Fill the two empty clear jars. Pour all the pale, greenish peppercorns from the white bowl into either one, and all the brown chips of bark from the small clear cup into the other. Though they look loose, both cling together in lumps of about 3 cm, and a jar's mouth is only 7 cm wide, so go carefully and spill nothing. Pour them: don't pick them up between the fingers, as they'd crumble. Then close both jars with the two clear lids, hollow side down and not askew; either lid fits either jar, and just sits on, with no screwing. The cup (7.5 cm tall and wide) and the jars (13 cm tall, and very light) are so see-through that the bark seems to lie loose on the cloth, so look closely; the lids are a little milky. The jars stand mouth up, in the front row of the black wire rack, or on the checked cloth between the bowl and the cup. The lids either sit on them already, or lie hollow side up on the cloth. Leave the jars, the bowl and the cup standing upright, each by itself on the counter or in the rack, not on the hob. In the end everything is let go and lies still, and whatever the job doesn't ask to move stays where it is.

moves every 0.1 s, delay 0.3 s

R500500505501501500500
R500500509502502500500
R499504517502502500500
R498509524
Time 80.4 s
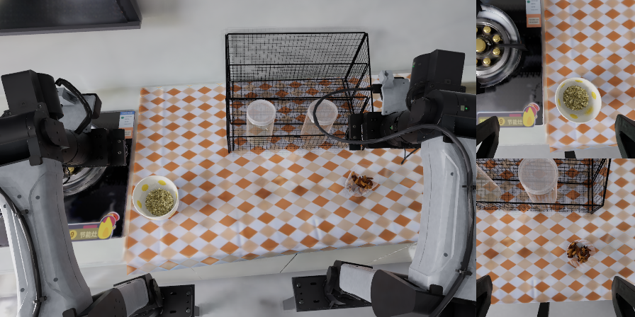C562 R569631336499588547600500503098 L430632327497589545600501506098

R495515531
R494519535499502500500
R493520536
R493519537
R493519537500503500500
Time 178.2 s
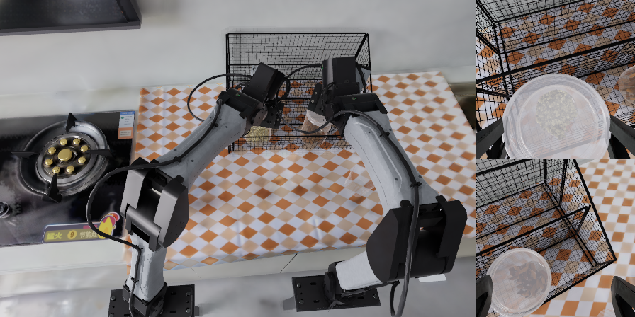C562 R567652373536569562588495454097 L515664377516578561597500474081

L501484490
L501485491
L501484495503501499490
L502481503505500497490
L502479508507500496490
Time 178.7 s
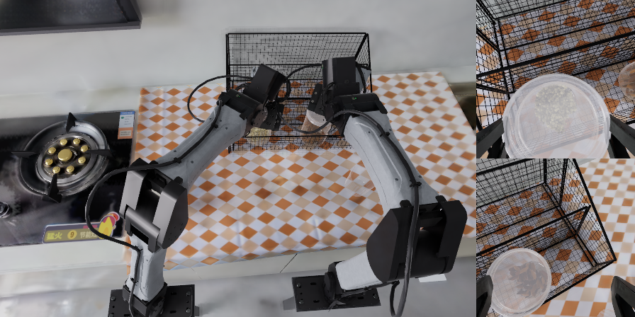C562 R567652373536569562588495454097 L514665375515579559596501474081

L502483509506500496490
L502488509505500497490
L502492508504500498490
L502495506503500499490
L501496504
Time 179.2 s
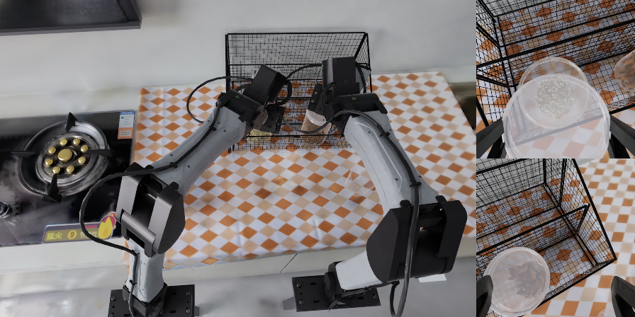C562 R567652373536569562588495454097 L515662373516579559596501473081

L501498503
L500499502
hold
hold
hold
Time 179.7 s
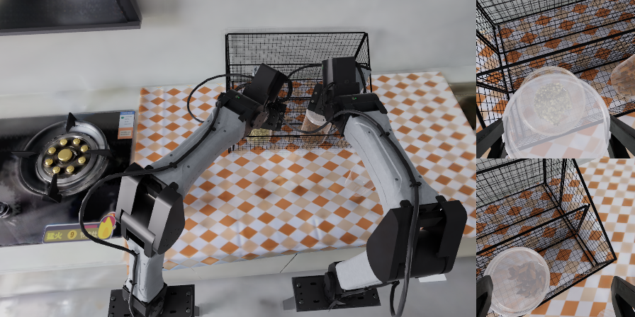C562 R567652373536569562588495454097 L515661374518577561596500473081

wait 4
L497505501498499501490
L495508502496499501490
L496512504495499501490
L497518504493500502490
L499523501493500502490
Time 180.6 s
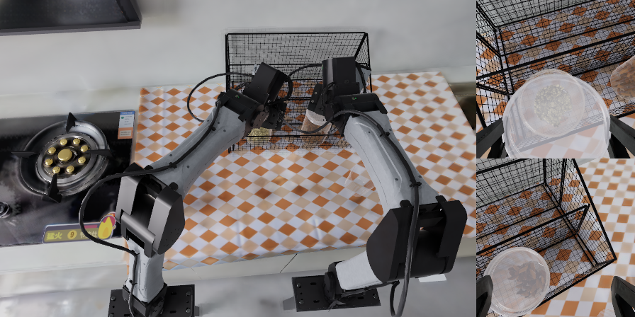C562 R567652373536569562588495454097 L516660374518577562596500472081

L501527499492501503490
L501526499492501502490
L502525500493501502490
L502524501494501502490
L501523500494501502490
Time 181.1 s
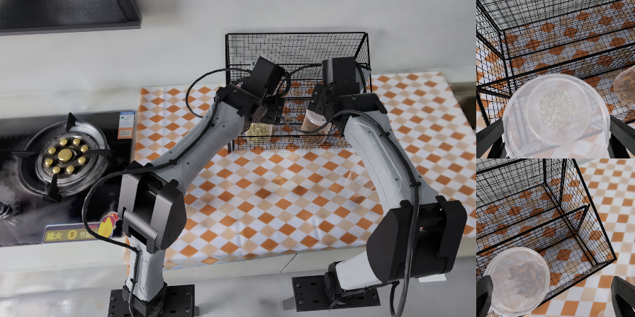C562 R567652373536569562588495454097 L514659377517577562597500474081

L501522500494501501490
L501520499495501501490
L501518499495501501490
L501518498495501501490
L501518498495501501490
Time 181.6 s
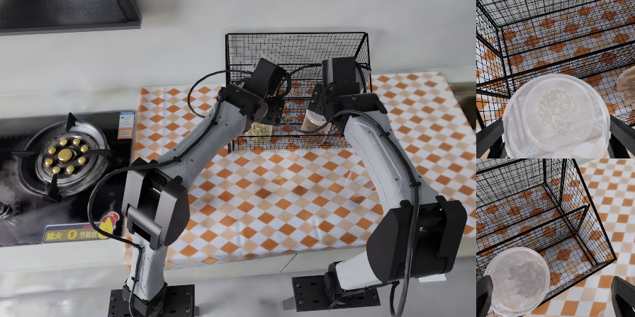C562 R567652373536569562588495454097 L515662378516578561597501474081

L501517498495501501490
L501516498495501501490
L500511498496501501490
L500505498
hold
L500498500
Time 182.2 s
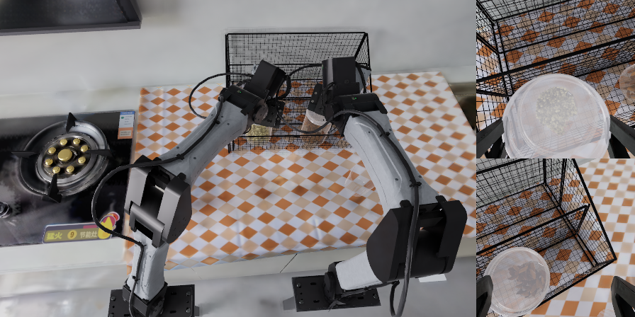C562 R567652373536569562588495454097 L515666378516580558596500474081

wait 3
L501500500
L502501500
L502502502
L502502503
L502503503499500500490
L502504503
L501504503
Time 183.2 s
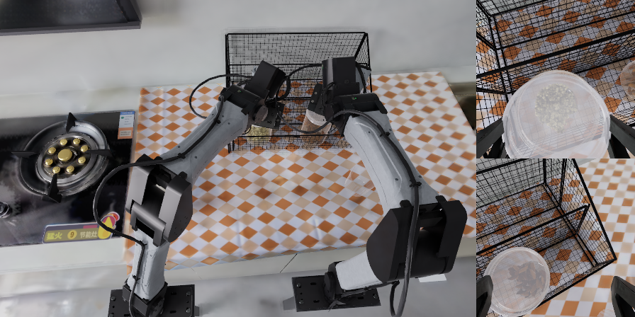C562 R567652373536569562588495454098 L515666377516581557596500473081

L500505502498500501490
L500505501
L500505501497500501490
L500505500497500501490
L500505500497500501490
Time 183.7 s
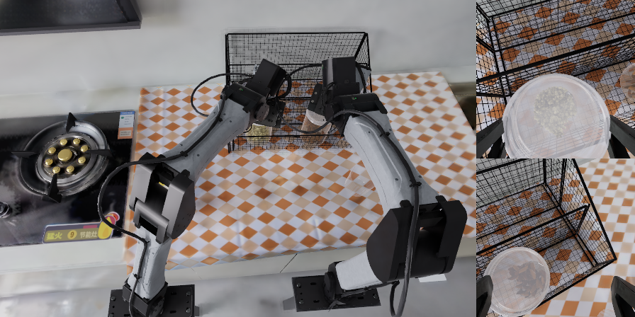C562 R567652373536569562588495454098 L516667379516581556596500473081

L499505499497500501490
L499505498497500501490
L499505499497500501490
L499505499497500501490
L500505499497500501490
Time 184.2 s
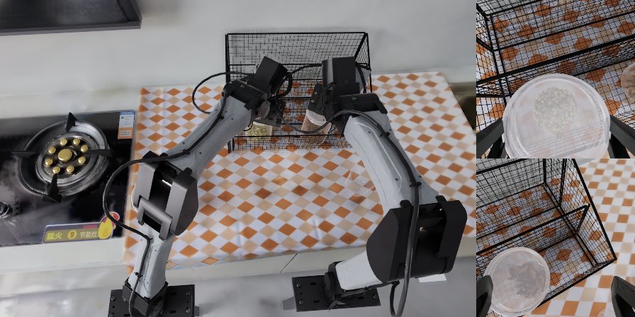C562 R567652373536569562588495454098 L516667379515583554596500473081

L499504499497500501490
L500502499
L500502499497500500490
L500502500
L500502500497499501490
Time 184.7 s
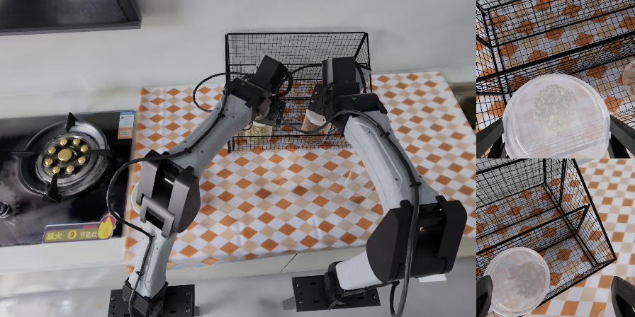C562 R567652373536569562588495454098 L516668379514584552596500473081

L500501501
L500500502
hold
hold
hold
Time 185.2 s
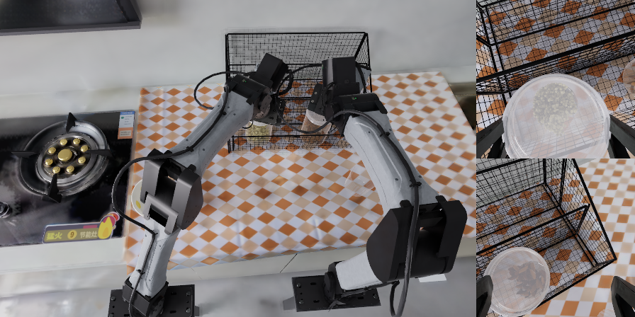C562 R567652373536569562588495454098 L516669379514586549596500473081

hold
L500500501500499499518
L500500501501500499518
L500500501501500499517
hold
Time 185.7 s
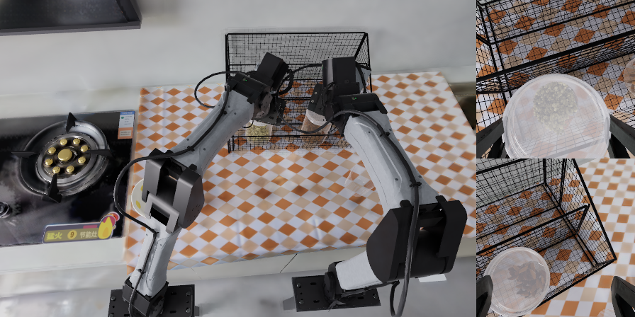C562 R567652373536569562588495454098 L516669379513586549596501473081

hold
hold
L500498499
L499495499500500500500
L500487500502500500500
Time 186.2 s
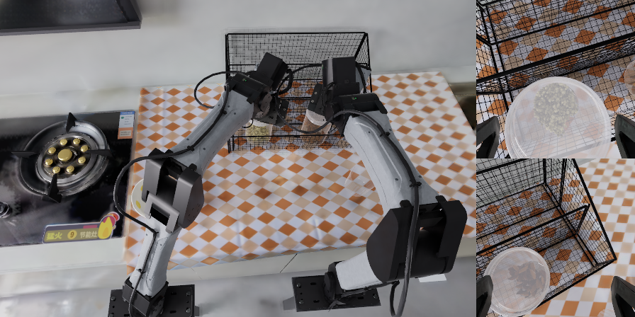C562 R567652373536569562588495454098 L516669380513586549596500473098

L501481501504500500500
L501470500507500499500
L500461500509500498500
L498452495511500497500
L497442491513500496500
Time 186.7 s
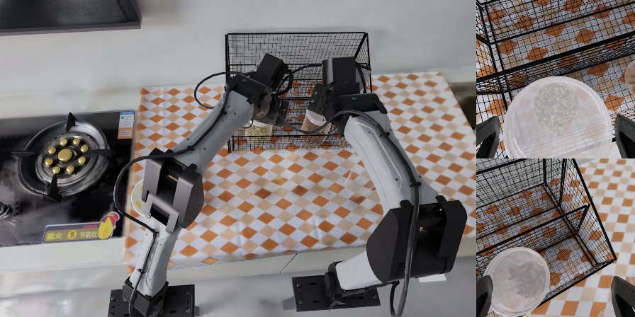C562 R567652373536569562588495454098 L516669380514586549596500473098

L498449491511500497500
L500462494509500498500
L502479497505500500500
L501489498503500501500
L501489498503500501500
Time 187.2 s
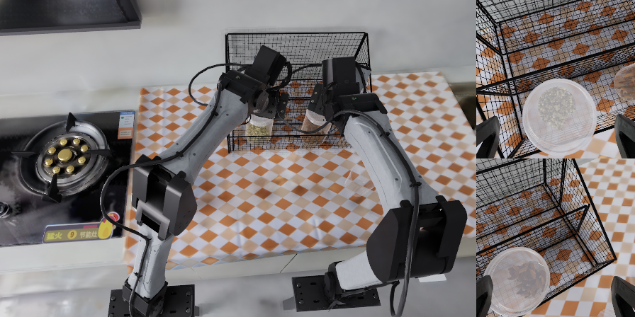C562 R567652373536569562588495454098 L515658379516581556596499474098

L501489498503500500500
L501490498
L501490498
L499490499
L499491499
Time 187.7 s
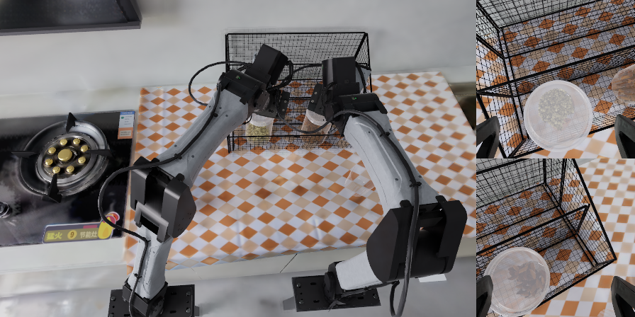C562 R567652373536569562588495454098 L515657378516581557596500474098

L499493500
L500497500
hold
L500502501
L500502501
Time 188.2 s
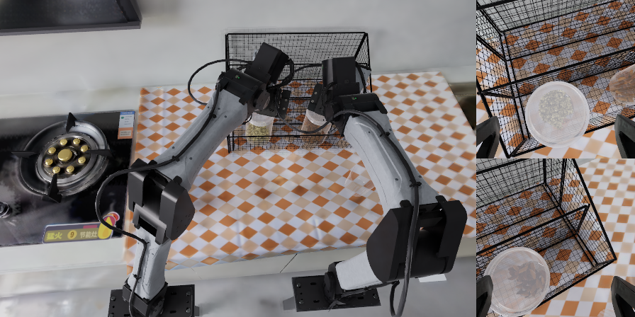C562 R567652373536569562588495454098 L515654378516579559596500474098

L501502501
hold
hold
hold
hold
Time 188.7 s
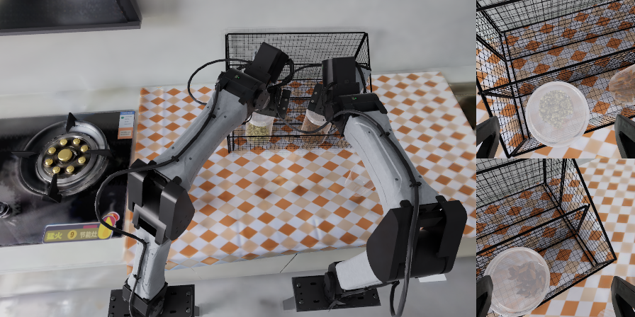C562 R567652373536569562588495454098 L515654378516579559596500474098

hold
hold
hold
hold
hold
